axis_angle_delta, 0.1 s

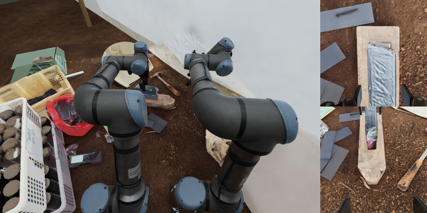R 615 -282 248, 14 48 -86, 96 -27 0, 88. L 674 -7 151, -1 0 -100, 96 -27 -1, 60. Camera -106 -62 919, 62 -4 -79, -7 -100 0

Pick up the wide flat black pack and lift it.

right position: 0.0 0.0 0.0
left position: -2.6 2.1 5.3; rotation: 0.63 -0.38 0.68 1.6; gripper: 8.7
